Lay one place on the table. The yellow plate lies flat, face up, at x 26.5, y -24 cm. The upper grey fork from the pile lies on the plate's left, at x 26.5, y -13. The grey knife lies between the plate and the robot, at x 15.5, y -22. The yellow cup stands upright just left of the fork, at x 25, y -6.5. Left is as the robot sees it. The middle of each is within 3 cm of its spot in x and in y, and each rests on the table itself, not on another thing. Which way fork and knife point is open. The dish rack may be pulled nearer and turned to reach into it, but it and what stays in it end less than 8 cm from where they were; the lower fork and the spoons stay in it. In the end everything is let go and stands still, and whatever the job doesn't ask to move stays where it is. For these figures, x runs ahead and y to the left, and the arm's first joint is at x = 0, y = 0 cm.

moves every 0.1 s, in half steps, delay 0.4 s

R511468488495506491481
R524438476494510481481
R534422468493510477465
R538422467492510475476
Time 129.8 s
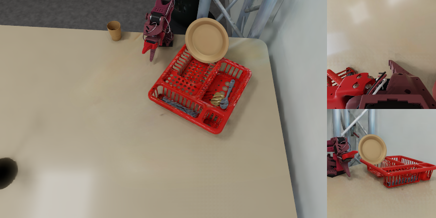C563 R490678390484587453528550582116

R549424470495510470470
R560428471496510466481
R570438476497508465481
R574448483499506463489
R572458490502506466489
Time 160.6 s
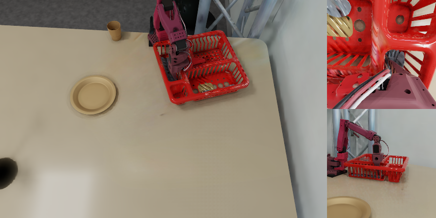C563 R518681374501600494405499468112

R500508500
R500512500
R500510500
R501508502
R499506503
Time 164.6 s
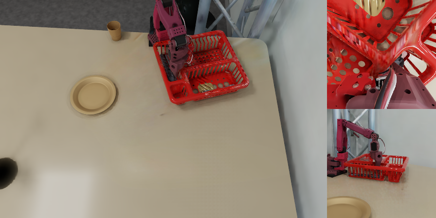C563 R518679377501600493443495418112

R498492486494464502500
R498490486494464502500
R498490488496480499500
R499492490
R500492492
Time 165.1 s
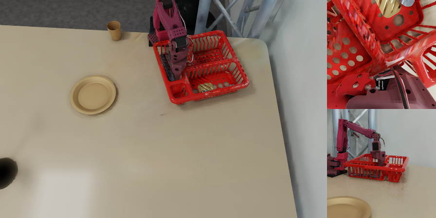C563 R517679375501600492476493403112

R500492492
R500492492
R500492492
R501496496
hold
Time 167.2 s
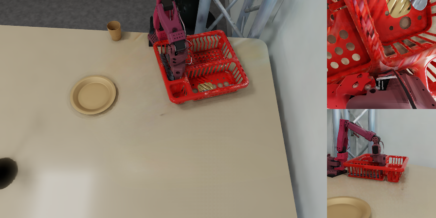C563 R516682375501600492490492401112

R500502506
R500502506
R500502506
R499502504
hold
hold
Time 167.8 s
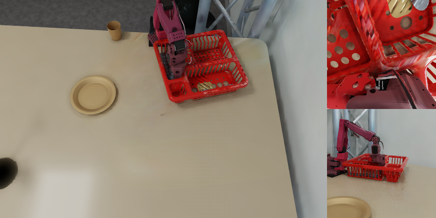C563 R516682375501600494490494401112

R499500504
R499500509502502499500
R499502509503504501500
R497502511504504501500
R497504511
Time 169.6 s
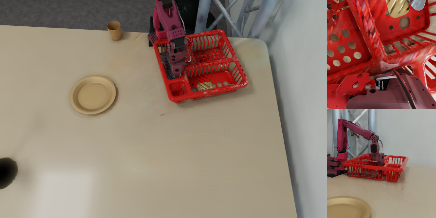C563 R516681376502600491488492401112

R499492503
R499484504
R498476507503500501494
R496472508504500501494
R497470509505500503489
R495470512505498503492
R499480509504498501495
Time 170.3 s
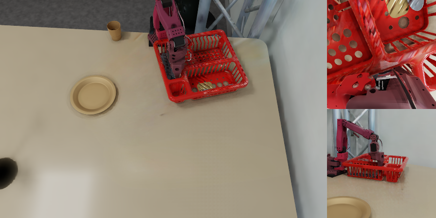C563 R516679376502600491488491401112

R499492504
R499498504
R499498504
R499498504
R499498504
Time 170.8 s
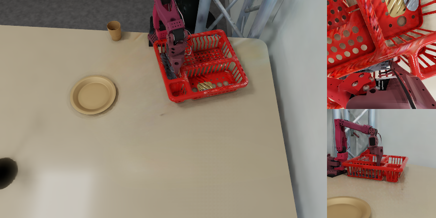C563 R515674377502600491487492401101

R499498504
R499498504
R497484509504498501482
R495470516504496501482
R494464521504494501466
R493464523503492501475
R491466526503494501466
R490466528504496501478
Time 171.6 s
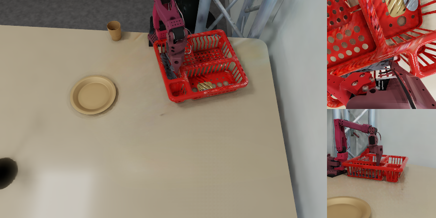C563 R515672378502600491487492401090

R491470530498494501475
R491474532493494498485
R491478530482496495483
R493484530477496493490
R505474494465496490494
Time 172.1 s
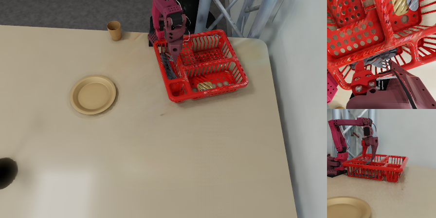C563 R514663384502599490490490401042

R505482488479496494500
R505484484484496495500
R506486486484496497500
R505484484484498495500
R505484484484498495500
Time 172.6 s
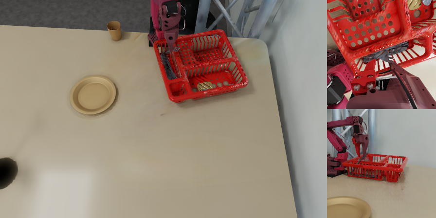C563 R511662393503599489491489401023

R505488488489498497500
R503492491493498498500
R503496495
R501498497
R501498497
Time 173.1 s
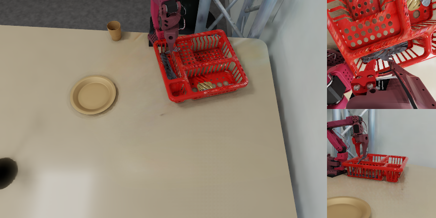C563 R511661393503599487491487401023

hold
hold
hold
R507504481500500500523
R511510463504502501523
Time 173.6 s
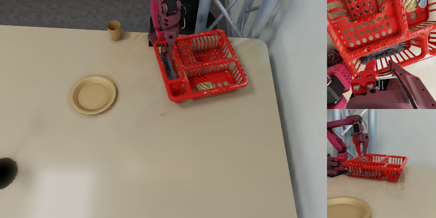C563 R511660392504599485492486401023

R512514458509504503540
R512512458509504501529
R512516458507504502540
R512522458507506502529
R509540462504506501534
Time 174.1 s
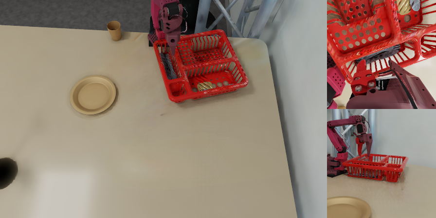C563 R513661387504599484492485401047

R508558466502506499521
R505562482503506501514
R499560496504504501505
R496538501504504501500
R495532506507504502500
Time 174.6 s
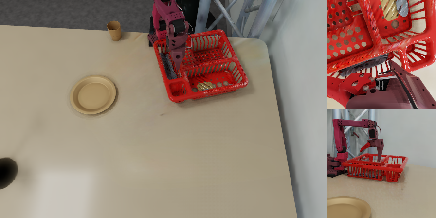C563 R516667375503599485491486401104

R495534506504504501500
R494534508507502502500
R494524514509502503500
R493518517511504503500
R494512514509504503500
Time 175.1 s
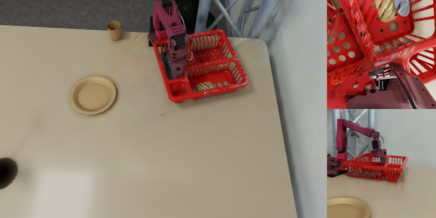C563 R517677372504599485490485402113

R496508514509504503500
R495510516511502503500
R495510516509502503500
R493506519509502503500
R494504521511502503500
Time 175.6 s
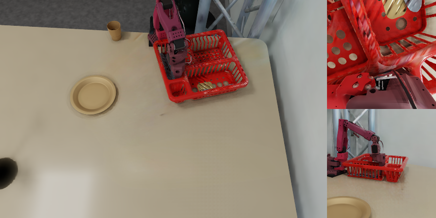C563 R516681374502599489490489401113

R495504518509502503500
R495504516509502503500
R496504514509502503500
R496504514509502503500
R496504514507502502500
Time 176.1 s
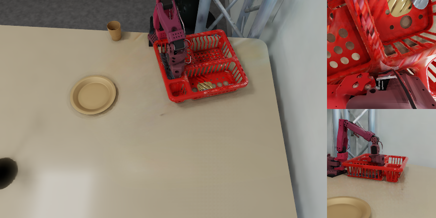C563 R516682376501600492489492401113

R496504514507502502500
R497504509507500502500
R497504509507500502500
R498504507
R498504507
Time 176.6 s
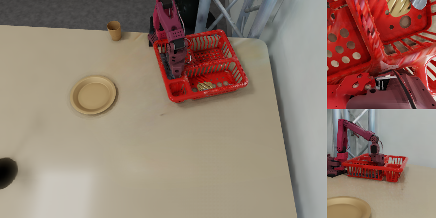C563 R516682376501600492489492401113

R498502507
R499502504
R499502504
R499502503
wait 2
R499492503
R497484505
R495478504
R491476505
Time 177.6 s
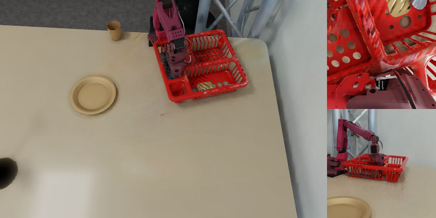C563 R516682376501600492489492401113

R487476504503500501492
R485476505503502501492
R481476506503502501485
R481476506503500501489
R487488504502500499493
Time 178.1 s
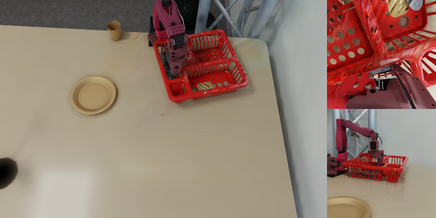C563 R516677377501600492488492401112

R492496502
R494500502
R494500502
R496500501
R496500499
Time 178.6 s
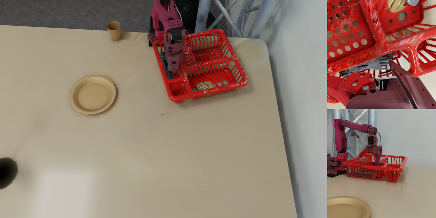C563 R513672378500600494488494401097

hold
hold
R497512497500500500508
R498522494498500501508
R499528490497500499512
R498528492500500500507
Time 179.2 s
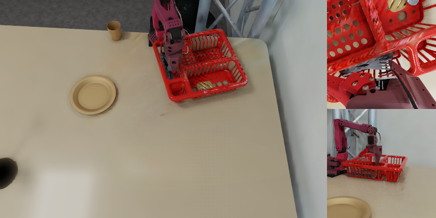C563 R513672378500600494489494401097

R498526492500500500507
R500524494
R501522491497500499500
R503520489
R506514486493500498500
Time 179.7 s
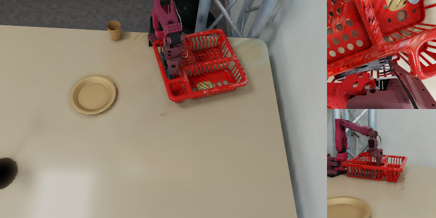C563 R513676376501600493490493401109

R509508481491500497500
R509504482491500497500
R512500486491500497500
R519498486491500497500
R521496487491500497500
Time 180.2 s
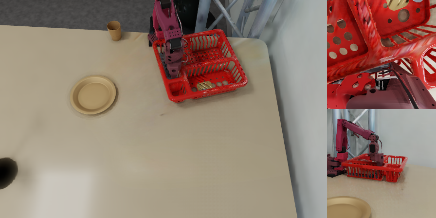C563 R513681375500600493490493401112

R524496488491498497500
R521494487491496497500
R516494484491498497500
R514496485491498497500
R514496485491498497500
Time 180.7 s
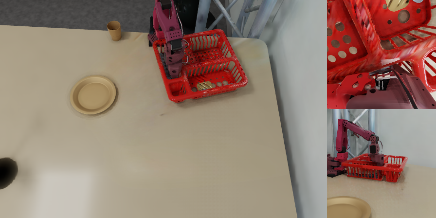C563 R513681375501600493488494401112

R512494486491498497500
R512494486491496497500
R510496486491498497500
R507496487493500498500
R504496492
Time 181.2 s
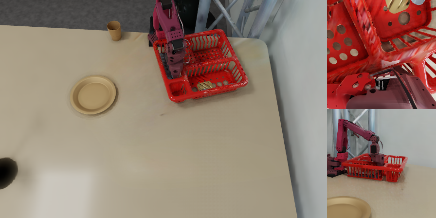C563 R515681376501600494488494401112

R503498495
R501498496
R501498496
R501498497
hold
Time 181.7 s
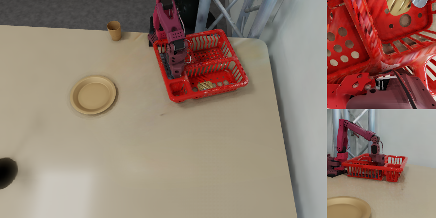C563 R516682376501600494490494401112

R501496504
R502492508503500501500
R502494512507500502500
R497496518507500502500
R496494520507500502500
R495492518507500502500
R495488518509500503500
R495484518509500503500
R493482519509500503492
R493480519509500503492
